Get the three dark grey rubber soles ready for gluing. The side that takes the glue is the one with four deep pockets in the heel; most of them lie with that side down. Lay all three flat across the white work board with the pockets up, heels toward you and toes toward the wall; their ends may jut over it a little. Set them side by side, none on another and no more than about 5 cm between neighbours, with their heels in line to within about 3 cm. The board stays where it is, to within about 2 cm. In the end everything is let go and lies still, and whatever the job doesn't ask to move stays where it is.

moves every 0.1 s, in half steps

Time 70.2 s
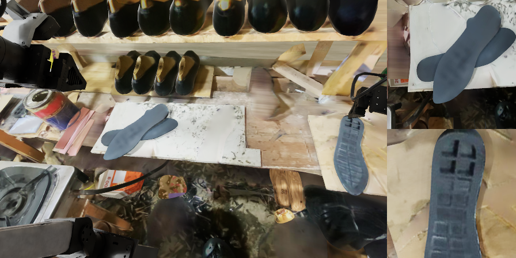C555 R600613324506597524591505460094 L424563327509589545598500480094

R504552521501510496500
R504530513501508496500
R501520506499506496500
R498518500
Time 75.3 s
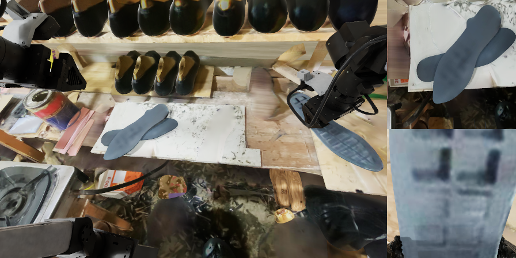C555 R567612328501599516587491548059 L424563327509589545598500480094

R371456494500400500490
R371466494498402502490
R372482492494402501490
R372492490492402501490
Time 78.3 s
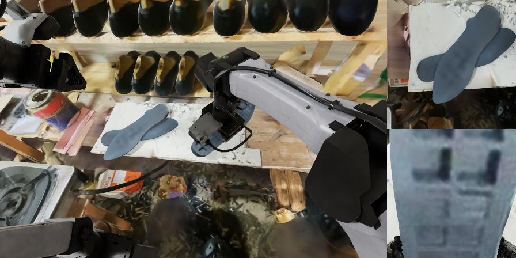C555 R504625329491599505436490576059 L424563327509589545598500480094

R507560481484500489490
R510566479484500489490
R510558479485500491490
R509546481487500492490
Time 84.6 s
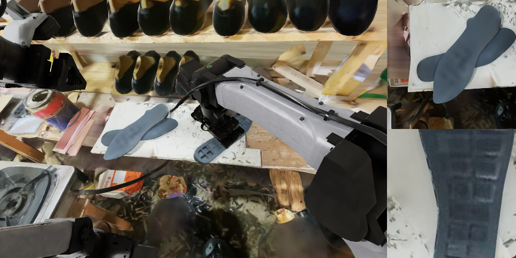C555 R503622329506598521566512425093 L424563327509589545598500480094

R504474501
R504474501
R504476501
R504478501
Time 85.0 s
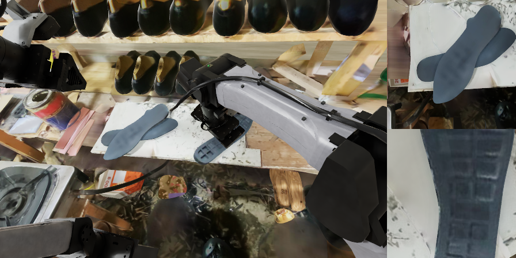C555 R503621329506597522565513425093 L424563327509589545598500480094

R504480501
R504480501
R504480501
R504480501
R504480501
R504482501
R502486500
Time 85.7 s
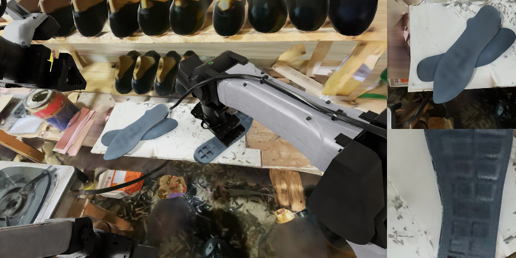C555 R503619330505597524565515425093 L424563327509589545598500480094

R502494498
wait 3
R509518506497496495500 L503508507499506504500
R518536515495494493500 L508516512497512508500
R520558512490494490500 L520548534494526513500
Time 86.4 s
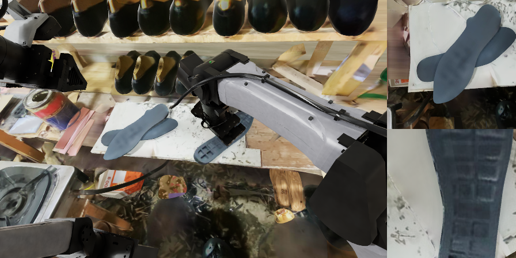C555 R503618330506597524566515426093 L424564328509589544598501478094

R519580507486496489500 L535578555493536519500
R518598503482496487500 L546606575492544521500
R518612499480498484500 L549612590496546524500
R519610497480498486500 L548612596502548523500
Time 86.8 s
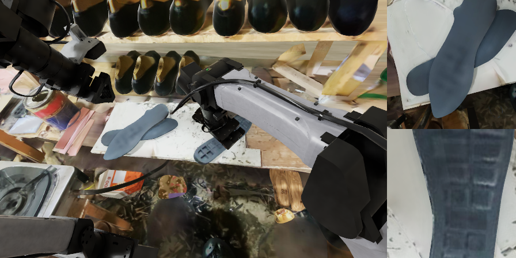C555 R504625329509598520567509426093 L431582336509594533590506458094

R519600497482498487500 L548614596504548523500
R518588499484498489500 L544618587504546521500
R518582499486498489500 L540622582505544519500
R516572499487498492500 L531612564505538517500
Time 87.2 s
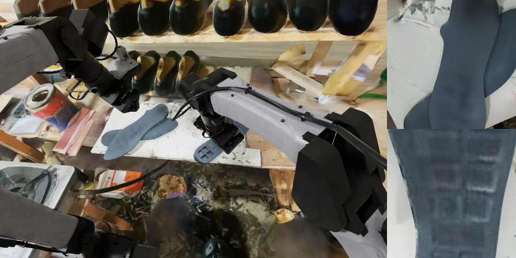C555 R505632329512598516567503426093 L438602347507596527578512439094

R516562501489498492500 L524598549506532513500
R516554503491498494460 L514568533508524510500
R514552502491498494460 L508544524509518508500
R514548502491498494460 L505524517507512505500
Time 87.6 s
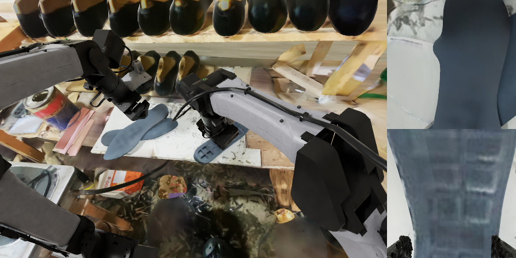C555 R505632329512598515567503426049 L440613351506596528571516432094

R512546500493498495460 L506514513504508503500
R510544500493498495460 L505512507502506502500
R510542500493500495475 L504512501
R510538500493500495493 L504512499
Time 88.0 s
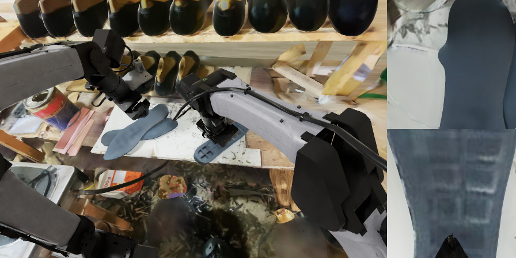C555 R505632329512598515567503426000 L440613353506595531570518431094

R510536502494500497500 L505514497
R507512505498500500500 L503514496
R505488509504500503500 L503514496497504504500
R502442514509496508500 L503512496497504504500
R501398518514490511500 L505512497
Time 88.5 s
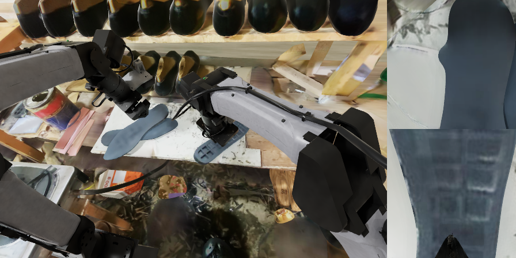C555 R504629329511598517567505426000 L440613353506595531570518431094

R513386517515464509500 L505512497
R525396508510438504500 L505512497
R540450501505420497500 L503512496
R545506500502410490500 L503512496
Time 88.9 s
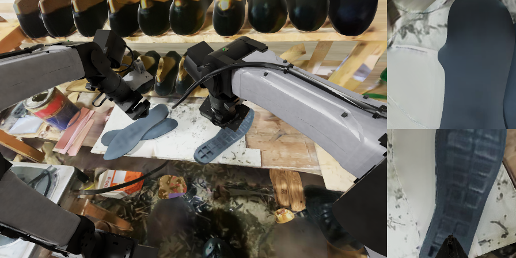C555 R509611329505596526583511446000 L440613353506595531570518431094

R530556503499416492500 L503512496
R508574512503424496500 L503512496
R490560521506444503500 L501512496
R482542523507460507500 L500510498
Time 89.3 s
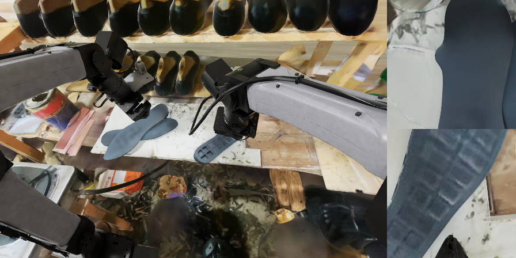C555 R514621326504597524596503474000 L440614352505595530569518430094

R479518527508476512500 L500504500
R484510522506484511500
R487508514502490511500
R492506511503492509500
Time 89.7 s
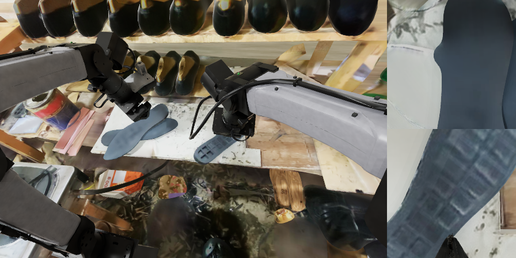C555 R513622328501596527598505480000 L440615352505595529569518430094

R492506509501494508500
R494506509501494508500
R494506509501496508500
R494506509501496508500
R494506509501496508500
R494506509501496508500
R494508509501496508500
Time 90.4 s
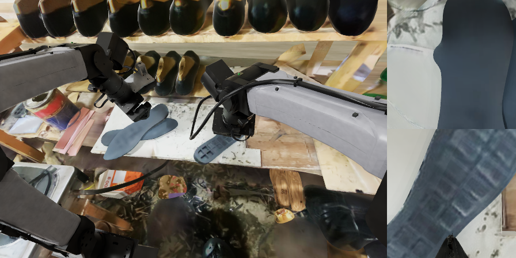C555 R512622329500596528598506481000 L440615352505595529569518430094

R495506507499496508500
R495504505499496506500
R495504503
R493504503
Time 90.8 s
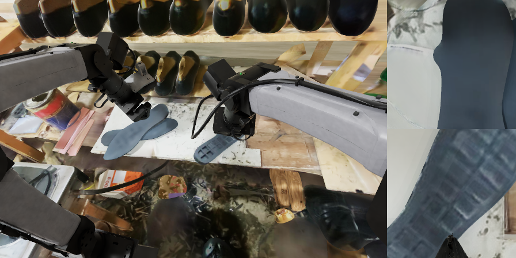C555 R512623329498596528598507482000 L440615352505595529569518430094

R495504503
R496504501
R498504502
R498504502
R498504502
R498504502
R498504502
R498504502
hold
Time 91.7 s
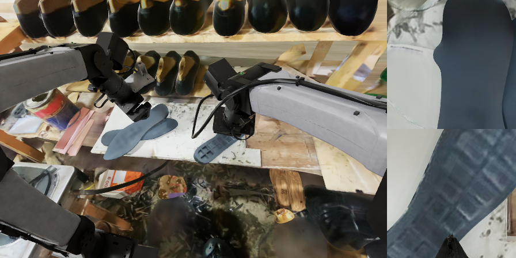C555 R512623329497596528598508483000 L440615352505595529569518430094

hold
hold
R492502501498508500540
R486500500498514500540
R473502501496534501540
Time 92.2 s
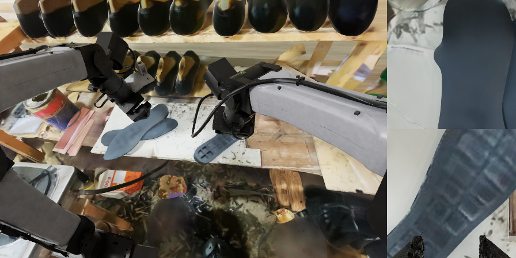C555 R511621330496596528597510480043 L440615352505595529569518430094

R467504502494554501540
R466520498488568498540
R478544486483576495528
R496560479479578492512
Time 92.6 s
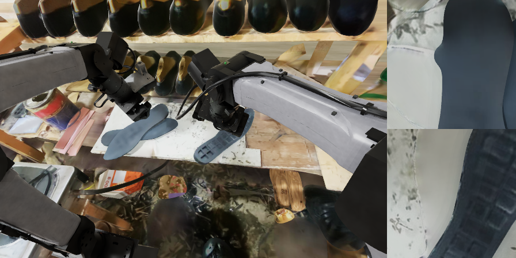C555 R504618333495595530589518458090 L441615352505595530569518430094

R508560477477580490500
R511554482482566489500
R514550480486552487500
R517562473485534483500
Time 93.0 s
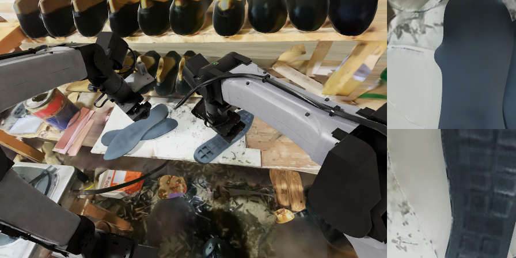C555 R503622333501597523570516430093 L441615352505595530569518430094

R517574475483522479500
R516586476482512476500
R516588476482508476500
R519578475484506477500
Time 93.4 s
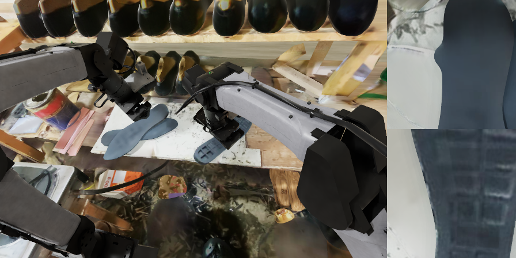C555 R504630332506598518566509426093 L441615352505595530569518430094

R516564476487504479500
R514550480489504482500
R514544480491504482500
R514544480491502482500
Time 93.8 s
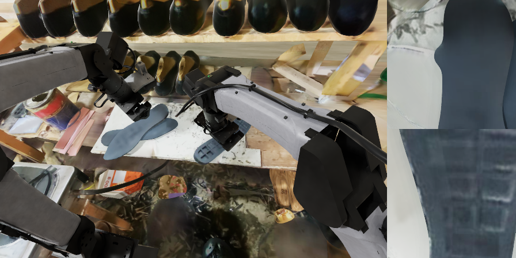C555 R504632331507598516566508425093 L441615352505595530569518430094

R514542480491502482500
R514540480491502482500
R514540480491502482500
R513540482491502482500
R514540480491502482500
R514540480491502482500
R513540482491502482500
R513540482491502482500
R514540480491502482500
R513538482491502482500
R513536482491502482500
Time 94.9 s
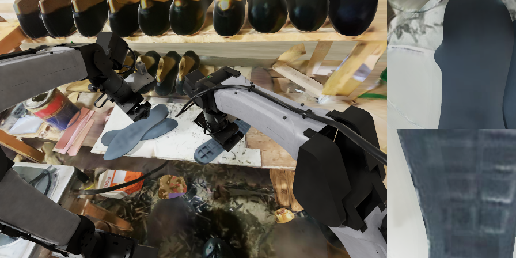C555 R504633331507598516566507425093 L441615352505595530569518430094

R513536482491502482500
R513536482493502483500
R514536480493502483500
R514536480491502482500
R514536480491502484500
R513536482491502484500
R514536480491502484500
R514536480491502484500
R500500500500500500500
hold
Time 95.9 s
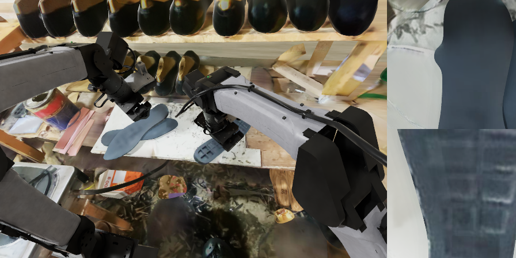C555 R504633332507598516566508425093 L441615352505595530569518430094

hold
R501502494
R501502492
R503502494
R502500498498500500500
R502500500
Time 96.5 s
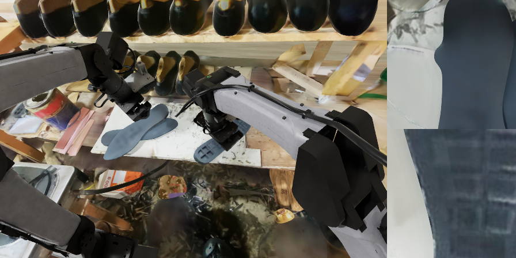C555 R504633332506598517566509425093 L441615352505595530569518430094

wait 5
R506512491496500497500
R514526480491500494500
R519534473487500492500
R524542466486500489500
R522538469488500490500
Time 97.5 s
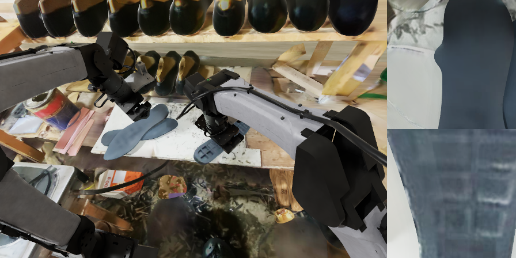C555 R505635330508599514566505425093 L441615352505595530569518430094

R521534473489500492500
R518530477489500492500
R516530478491500492500
R513524486493500495500
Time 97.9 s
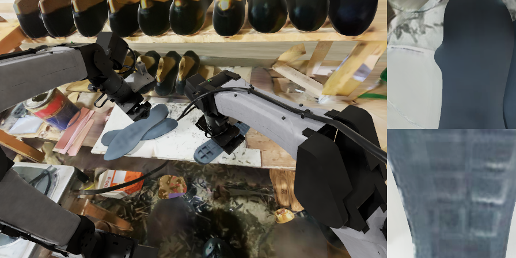C555 R505635329508599514567505426093 L441615352505595530569518430094

R508520489495500495500
R510520490495500495500
R510520490495500495500
R510520490495500495500
R510520490495500495500
R510520490495500495500
R510520490495500495500
R508520489495500495500
R508518489495502495500
R508518489495502495500
R508518489495502495500
R508518489495502495500
R508518489495502495500
R510518490495502495500
R514514480491500492500
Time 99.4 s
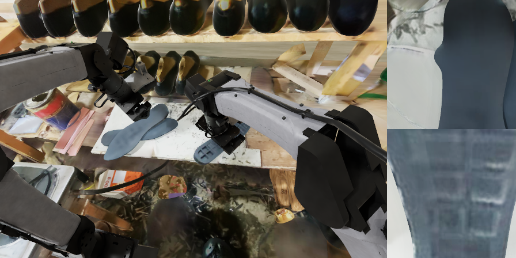C555 R505635329508599514567505426093 L441615352505595530569518430094

R519510473487500492500
R521514471486500489500
R522516469486500489500
R521520471487500492500
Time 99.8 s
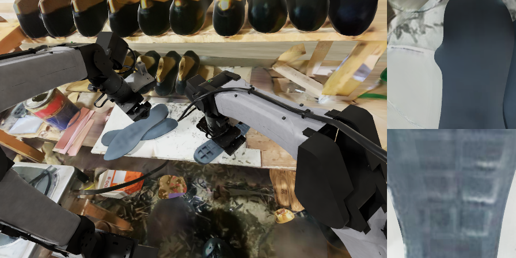C555 R506635328509599512567503426093 L441615352505595530569518430094

R519526475489500492500
R516524478491500492460
R511522484493500495460
R508522487493500495460
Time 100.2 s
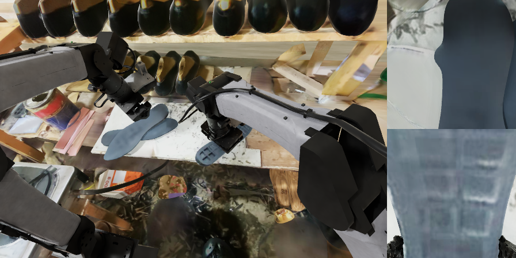C555 R507635327510599511567501426060 L441615352505595530569518430094

R508518487493500495460
R508516487493500495460
R508516487493500495460
R498482500502500500490
R489448514509500508490
R493414515513480508490
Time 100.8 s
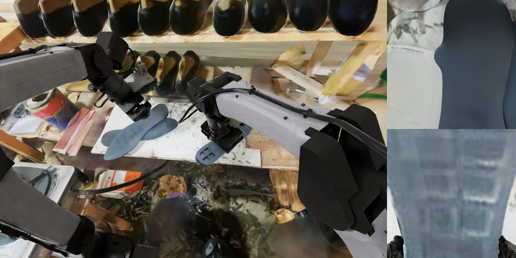C555 R507635327510599511568501426060 L441615352505595530569518430094

R499378518517460509490
R511380518517434507490
R521394518517414505490
R524438514516412501490
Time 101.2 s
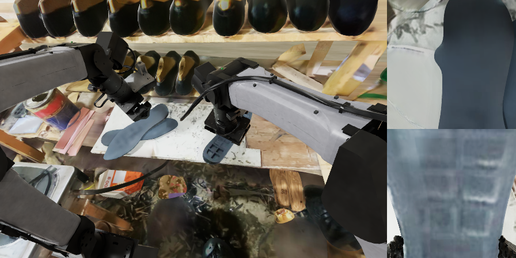C555 R511625326506599515586503449060 L441615352505595530569518430094

R513474521518416501490
R494490525518436503490
R481484529519452507490
R471464536522470512490
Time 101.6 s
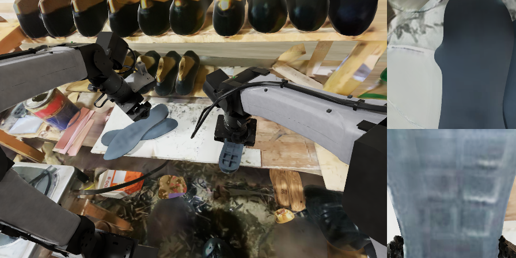C555 R515630325505599514597499476060 L441615352505595530569518430094

R474454534522482512490
R476446532520490512490
R476444530518494511490
R479444527518496513490
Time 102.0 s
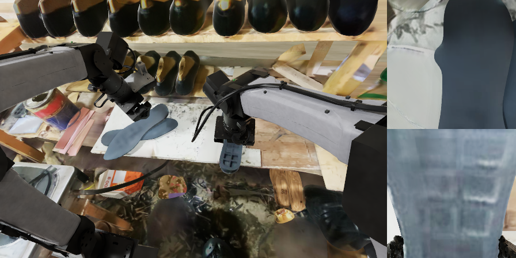C555 R515631326504599516598499482060 L441615352505595530569518430094

R479444527518498513490
R479444527518498513490
R479444527516500511490
R479446525516500511490
R481446525516500511490
R479446525516500511490
R481446525516500511490
R479446525516500511490
R481446525516500511490
R479446525516500511490
R481446525516500511490
R479446525516500511490
R500500500500500500490
hold
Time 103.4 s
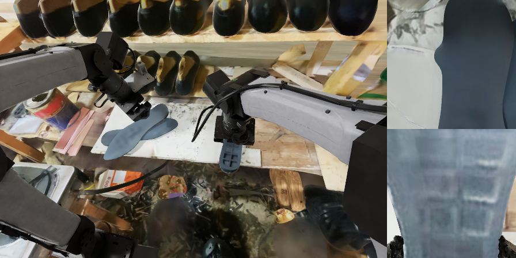C555 R515631325504599516598499482060 L441615352505595530569518430094

hold
R494490509
R492488513506500503490
R494492509
R497496504502500500490
R500500498500500500490
hold
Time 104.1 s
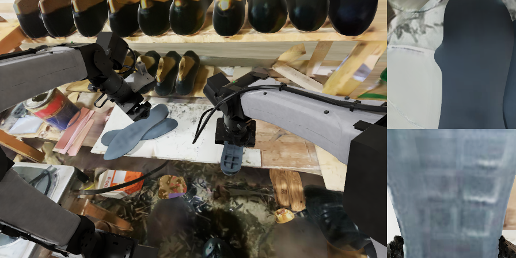C555 R515632325504599514598498482060 L441615352505595530569518430094

hold
R497496504
R497494504
R497494504
R497494506
R497494506
R497494506
R497494506
R497494504
R497494504
R497494504
R497496504
R497494504
R482496519509496506490 L507520497494502501500
R467496535517490509490 L513540496489502502500
R470502531515490507490 L512562492481502503500
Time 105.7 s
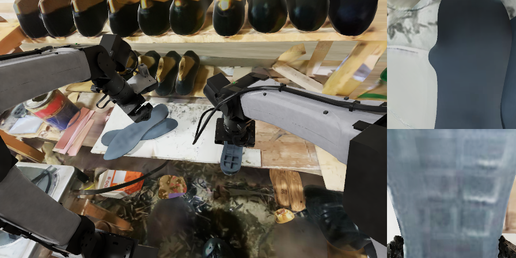C555 R514632326503599516599500483060 L441618352505596526568516428094

R480512523509494506490 L506572491479502504500
R488528510502496500490 L500566490481500505500
R494546501496498497490 L497556491483500505500
R496550497495498495490 L495548491475498506500
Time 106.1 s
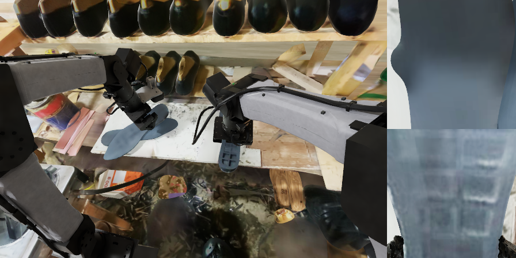C555 R513633328502598519599501485060 L442628350502599516567510426094

R499550496493498495490 L495548491464498506500
R496534497496498497527 L494538489466498506500
R496530499496498497527 L490532476469498505500
R494522499498498500524 L489528472477498504500
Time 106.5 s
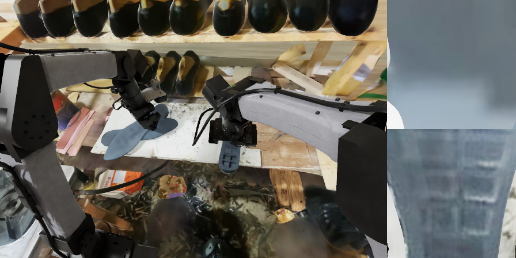C555 R513635328502598518599500485085 L442633352499600504567503426094

R494512499500498500500 L489530472481498503500
R491488505506498503508 L491528472483498503500
R488464508509498506508 L491528472483498503500
R488420508519506522500 L491528472483498503460
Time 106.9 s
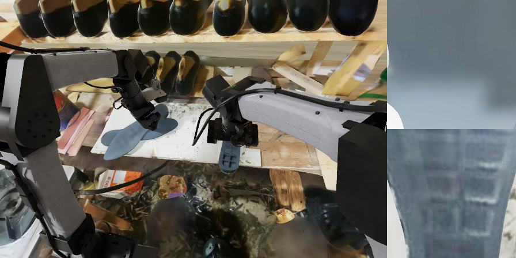C555 R513635328502598518599501485093 L442633351500600502567501426085

R488378510526512537500 L490526474486498502460
R499360496532524562500 L485522483491498505460
R507364493536534584500 L484520485491498505460
R522394479532538595500 L486516485493498505460
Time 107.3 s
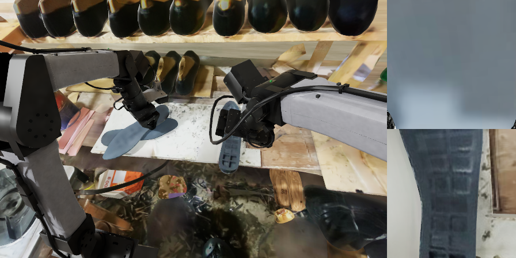C555 R518619322482593531593526476093 L443633350501600500567499425071

R516410478531534603500 L486512487495498505460
R506414477534524609500 L486508487495498503490
R502404476539516614500 L486504489
R503392474542504617500 L487482496508498501490
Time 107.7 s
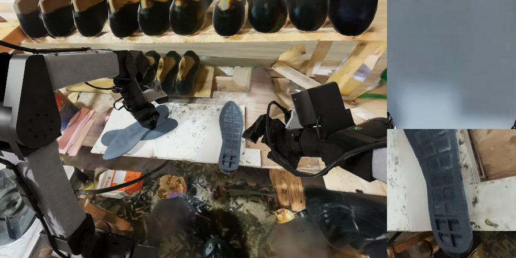C555 R528615312450574545566566464093 L443633350501600500567499425071

R503380470547494616500 L489460502520498500490
R494374462551478613500 L490416508542502493490
R486370453554464607500 L495374517561506486490
R457374458556454587500 L515348521568526471490
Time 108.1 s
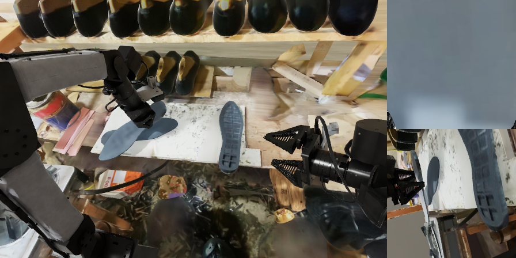C555 R532608306424535554524593473093 L443623348504599514565508425071

R435380464557448571500 L533348520566544461490
R432404470548454549500 L554374505561562456490
R437420475541464534500 L573398488557574455490
R452430475535474522500 L590412475559582455490
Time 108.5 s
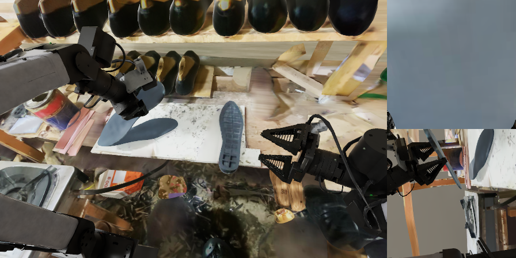C555 R525600305411509545505599489093 L448606347527590535547519414071

R473444481526484515500 L600408475565586455490
R486462485519488509500 L606408476573586454490
R488476488511490506500 L610408475579588453490
R490486488508492503500 L613416471583588454490
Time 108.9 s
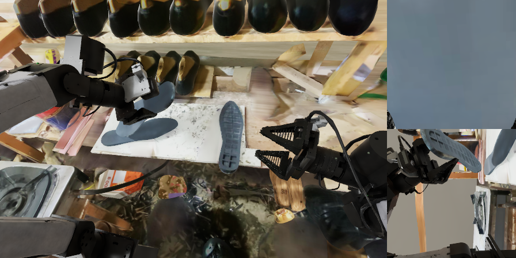C555 R524596304410503543501600496093 L460599341557573539518535408071

R490488488508492503500 L618420466588588452490
R490488490508492503500 L620424462592588453490
R490488490508492501500 L619424458596586452490
R490490490506494501500 L617424456600582451490
